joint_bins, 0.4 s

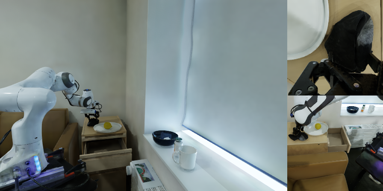R joints 48 65 -16 -67 23 151 -10, 674 502 250, 29 22 -93, -54 84 3, 71. Camera -207 -846 709, 78 61 -13, 62 -79 0

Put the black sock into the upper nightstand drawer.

128 129 128 130 127 126 128 53
